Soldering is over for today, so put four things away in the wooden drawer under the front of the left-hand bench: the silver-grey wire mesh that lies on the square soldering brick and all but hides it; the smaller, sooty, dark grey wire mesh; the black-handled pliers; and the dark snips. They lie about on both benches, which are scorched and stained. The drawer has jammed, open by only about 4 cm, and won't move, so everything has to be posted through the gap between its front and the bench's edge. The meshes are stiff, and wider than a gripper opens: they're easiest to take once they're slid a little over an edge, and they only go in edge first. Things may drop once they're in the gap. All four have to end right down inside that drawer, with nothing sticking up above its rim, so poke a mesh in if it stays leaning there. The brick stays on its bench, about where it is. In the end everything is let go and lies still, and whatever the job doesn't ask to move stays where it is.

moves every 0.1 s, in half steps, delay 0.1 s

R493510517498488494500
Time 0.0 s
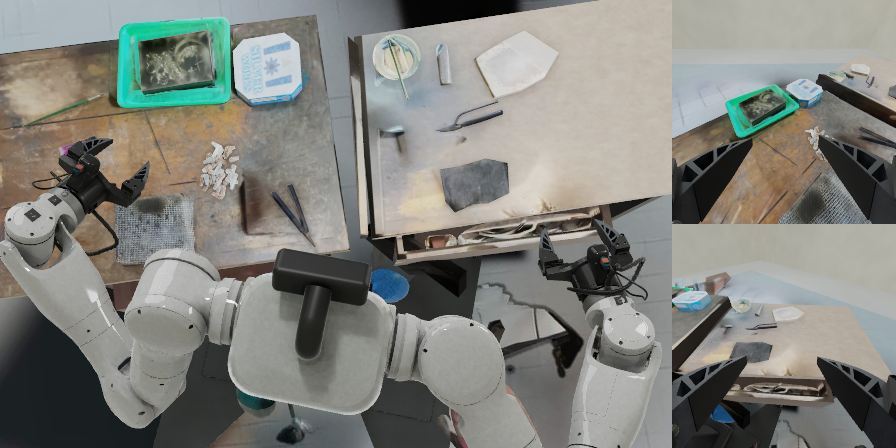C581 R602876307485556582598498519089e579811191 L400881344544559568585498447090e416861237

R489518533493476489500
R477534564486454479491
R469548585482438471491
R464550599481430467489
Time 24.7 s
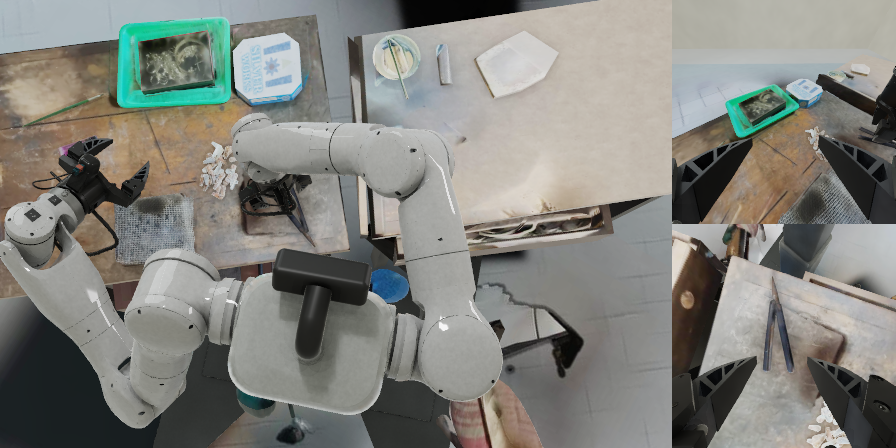C581 R469915330509599485412501453065e523801320 L400881344544559568585498447090e416861237

R500502504
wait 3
R498504500
R498510500
R500518500
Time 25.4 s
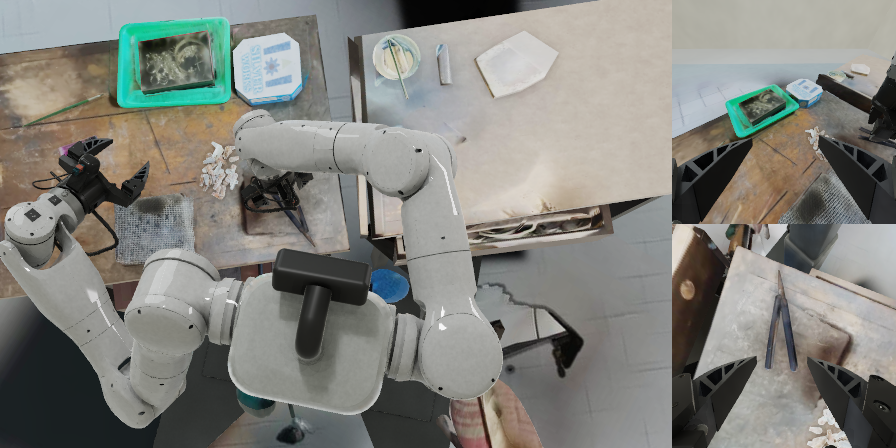C581 R469917332508599485412500452065e524805320 L400881344544559568585498447090e416861237

R500524500e512540499
R500526500e514546499
R498524496
R500518500
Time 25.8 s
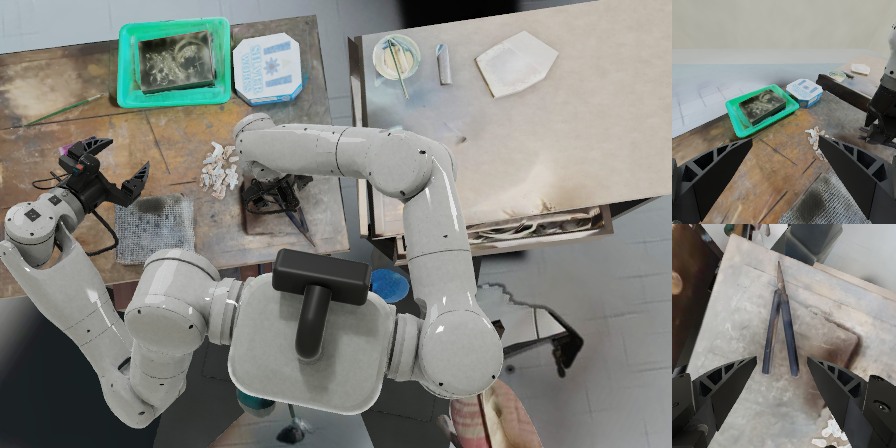C581 R469921332509599485413500451065e526811320 L400881344544559568585498447090e416861237

R500512500
R500506500500498500460e510522499
R500504500500498500460e514522499
R500502498498502502460
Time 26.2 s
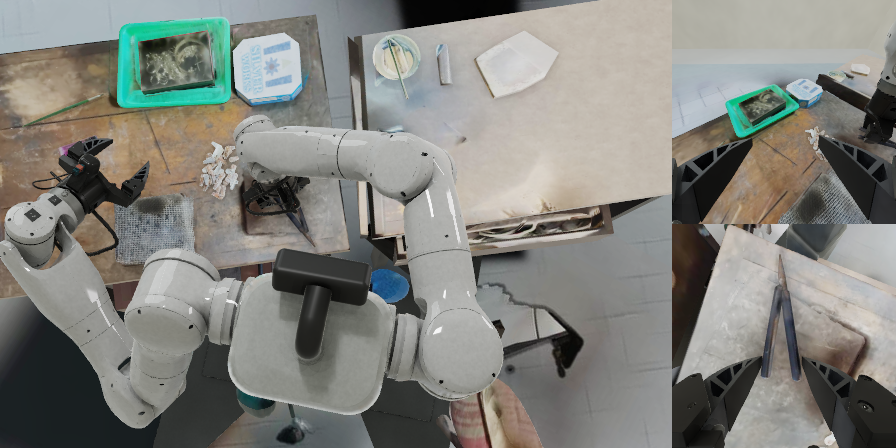C581 R469923332509599486413501451048e526814320 L400881344544559568585498447090e416861237

R500502498498502500460
R500502498500500500460
R500502498500500500460
hold
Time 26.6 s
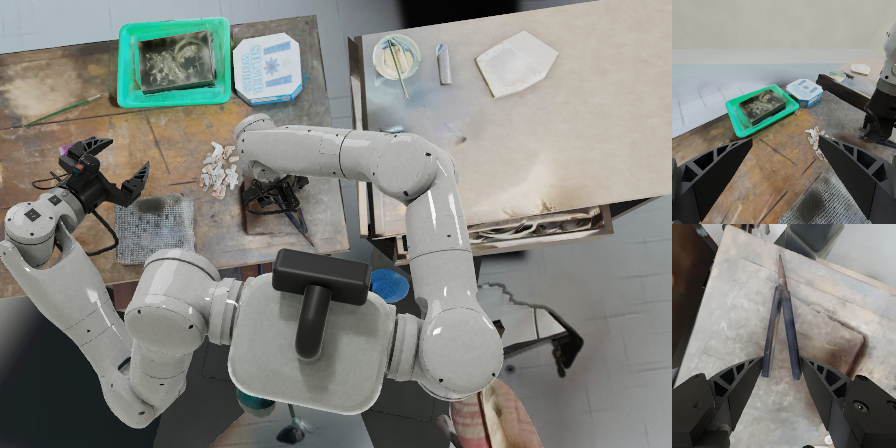C581 R469923332509599485413500451046e527815320 L400881344544559568585498447090e416861237

hold
R502488496500504500490
R502474494500510500490
R501450492502522502490
R503436486504534502490
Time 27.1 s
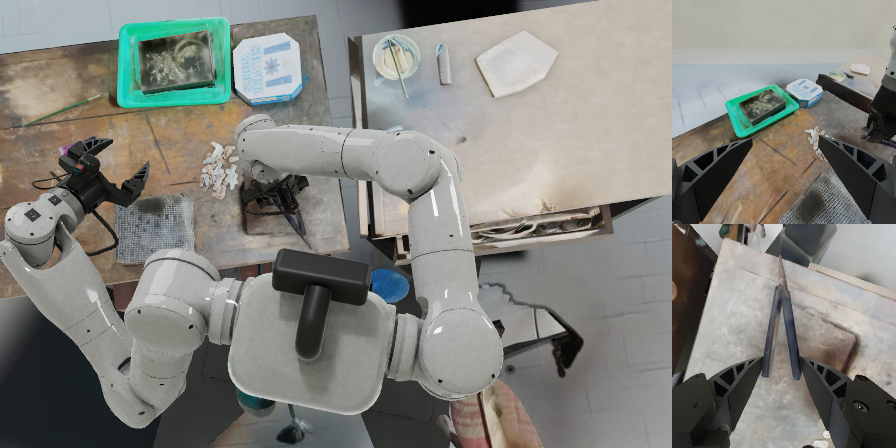C581 R469920330507599485410500457046e529813320 L400881344544559568585498447090e416861237

R500448476506552500490e543482507
R497466466508566497490e538500503
R494478454506574498490
R496482454506578498490
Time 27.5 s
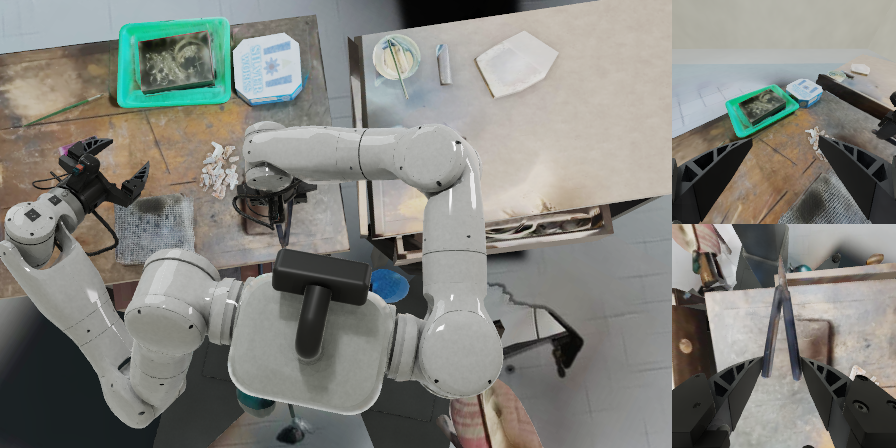C581 R469911326503599489400503500046e536809321 L400881344544559568585498447090e416861237

R496484454506578498490
R494484454506576498490
R492484452506578498490
R492484454506578500490
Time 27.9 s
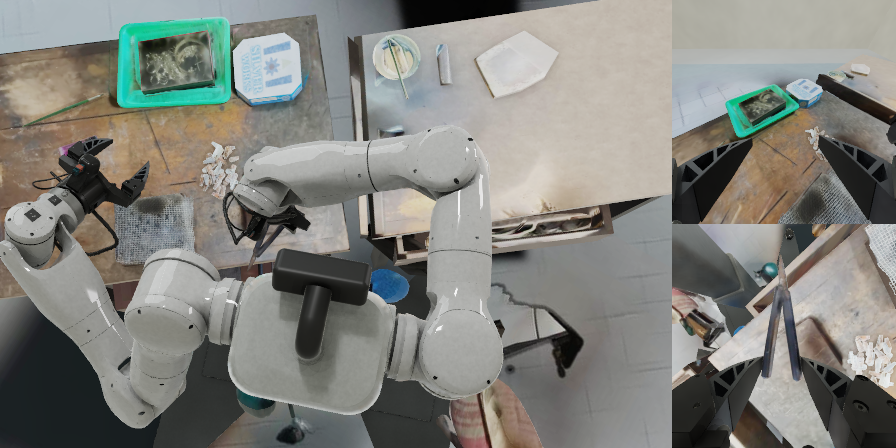C581 R469907317500600494419504558046e540811321 L400881344544559568585498447090e416861237

R492484452506578500490
R492486450506578498490
R498486450509590483490e396362500
R505488435506610473490e387386491
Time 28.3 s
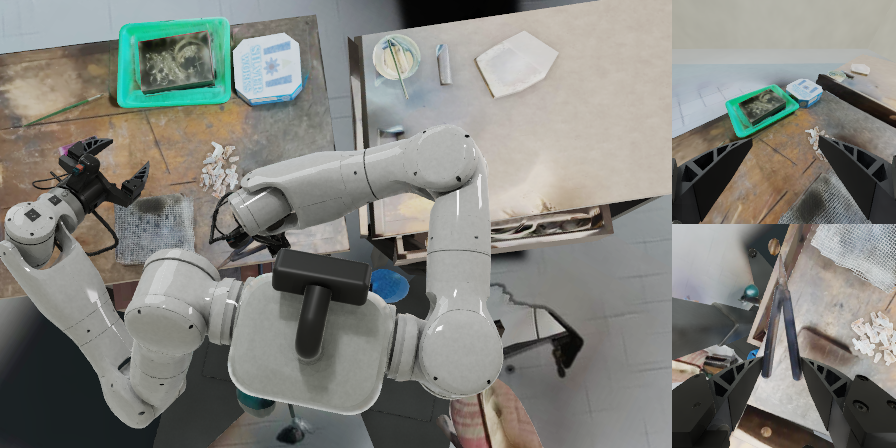C581 R464905308495600494449503586046e538809321 L400881344544559568585498447090e416861237

R510490419503630462490e366388476
R515492405498648450490e355396465
R520494394497664440490e356414459
R523496388495680430490e368442460
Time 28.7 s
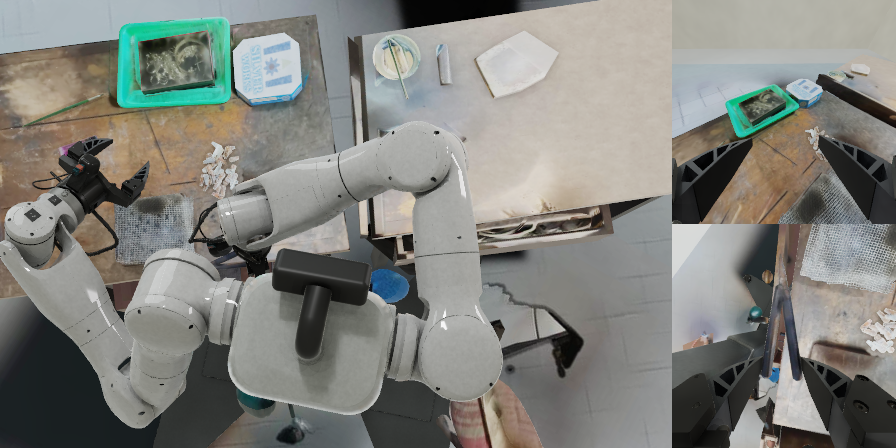C581 R457902297492599487477510597046e528800321 L400881344544559568585498447090e416861237

R528496377492690422490e406510473
R531496363487698417490e469642486
R536494347479702413490e504726476
R546488322465700410490e509728465
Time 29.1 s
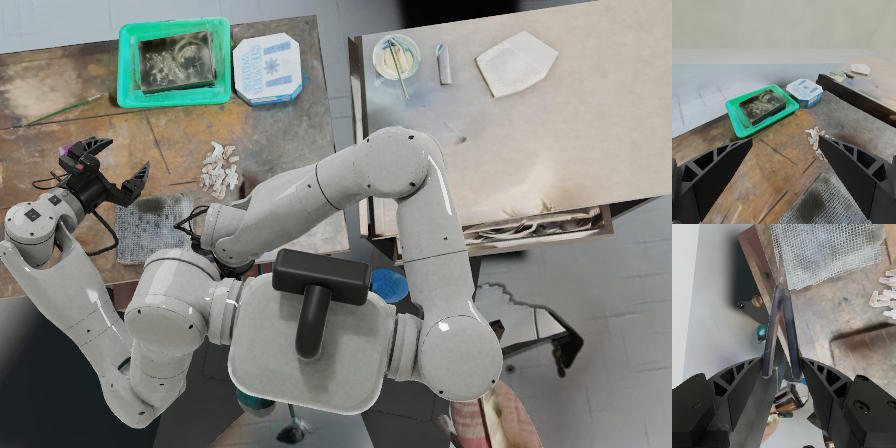C581 R449903290489599488530515594046e521803319 L400881344544559568585498447090e416861237

R562504323453686413490e513708455
R565520328448664424490e514678447
R550528372458610445490e516632451
R524534426476562472490e517590461
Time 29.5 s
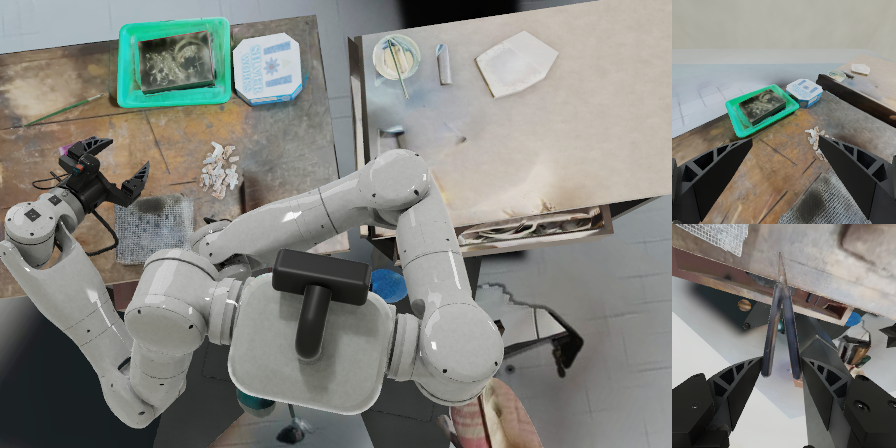C581 R451906270503597474595506532047e523829314 L400881344544559568585498447090e416861237

R502522478492518495490
R500508500
hold
hold
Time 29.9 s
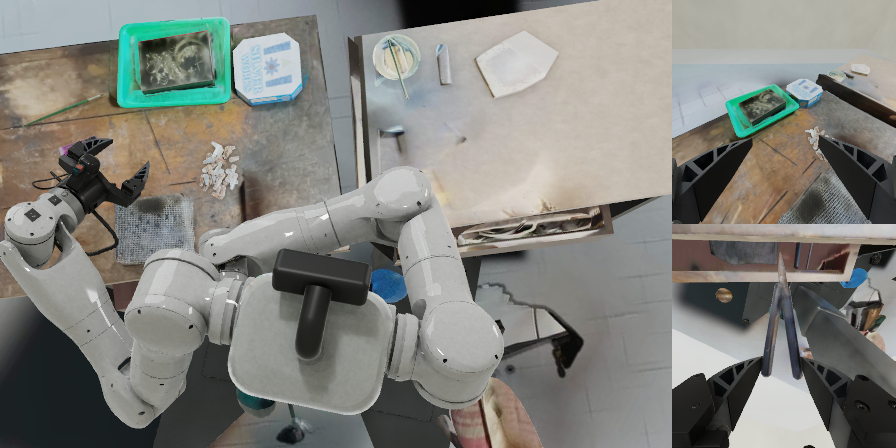C581 R453909264505594467599500515047e525839310 L400881344544559568585498447090e416861237

hold
R500510500
R500522500
R502542502502502500490
R500556504e502534478
